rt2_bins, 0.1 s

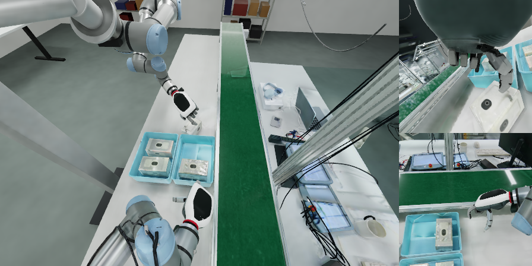R 430 -79 40, -60 29 -75, 69 65 -30, 91, tips 38 56 200, 45 164 207, 32 113 125, 3 132 142, -23 143 119. L 320 404 -12, 23 -10 -97, 90 -36 25, 90, tips -29 63 201, -36 168 209, -19 114 125, -3 124 104, 16 127 84. Camera 516 -231 739, -13 58 -81, 98 22 0

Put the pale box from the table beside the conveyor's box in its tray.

0 128 128 128 128 128 128 0 128 128 128 128 128 128 128 128 128 128 128 128 128 128 128 128 128 121 128 128 128 4 128 128 128 128 128 128 128 128 128 128 128 128 128 128 128
